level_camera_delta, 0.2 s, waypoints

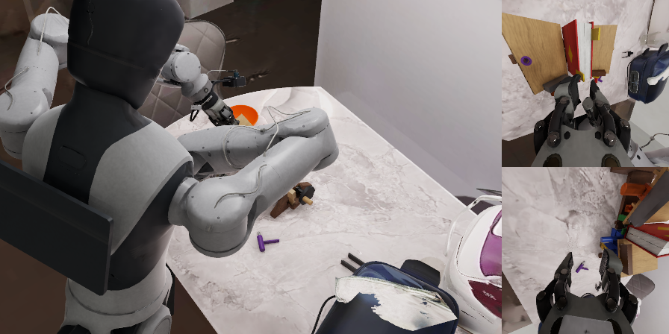R -98 1272 1141, 17 91 38, 64 -40 66, 53. L -43 1173 1265, 58 81 -11, 57 -49 -66, 15. Camera 1398, 0 72 69, 100 0 0

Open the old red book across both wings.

R500500500500500500501 L502508500500500500499
